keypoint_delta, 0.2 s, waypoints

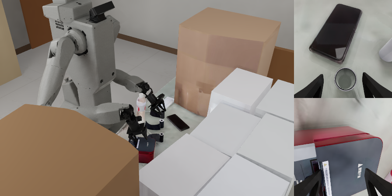R -33 1195 1314, 37 93 -5, 92 -37 -12, 62. L 109 1267 1679, 62 62 -48, -61 0 -79, 54. Camera 1315, 0 56 83, 100 0 0

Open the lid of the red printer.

R501511501505498500497502501 L505508494501499502496500494
